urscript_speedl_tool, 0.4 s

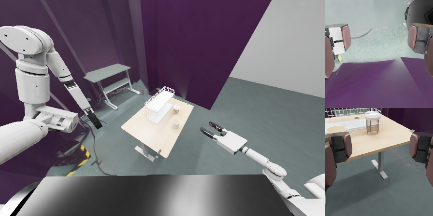R 423 708 485, -47 31 83, 87 0 49, 101. L -440 508 371, 2 100 -9, 73 -8 -68, 102. Base. Camera 872, 2 70 71, 100 -2 0

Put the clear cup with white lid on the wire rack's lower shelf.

speedl(in_tool([0.000, 0.000, 0.000, 0.00, 0.00, 0.00]), a=5) # right
rq_move(0) # right
speedl(in_tool([0.000, 0.000, 0.000, 0.00, 0.00, 0.00]), a=5) # left
rq_move(0) # left
set_base([0.030, -0.026, 0.095])
